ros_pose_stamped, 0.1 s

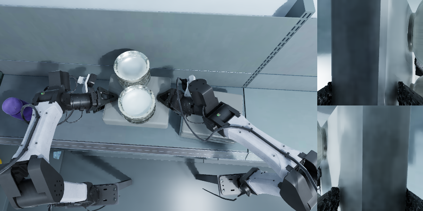R 324 -6 183, 40 73 -56, -16 -54 -82, 65. L 343 191 181, 17 -84 -51, 1 -52 86, 63. Camera 73 28 898, 31 -2 -95, -7 -100 -1
right_pose: {position: {x: 0.3241, y: -0.0064, z: 0.1826}, orientation: {x: -0.867, y: 0.167, z: -0.145, w: 0.447}}
right_gripper: {position: 0.0654}
left_pose: {position: {x: 0.3433, y: 0.1909, z: 0.1813}, orientation: {x: 0.867, y: 0.047, z: 0.074, w: 0.490}}
left_gripper: {position: 0.0633}

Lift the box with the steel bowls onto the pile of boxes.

right_pose: {position: {x: 0.3191, y: -0.0520, z: 0.2120}, orientation: {x: -0.857, y: 0.135, z: -0.204, w: 0.453}}
right_gripper: {position: 0.0553}
left_pose: {position: {x: 0.3443, y: 0.1460, z: 0.2128}, orientation: {x: 0.857, y: 0.005, z: 0.134, w: 0.497}}
left_gripper: {position: 0.0524}
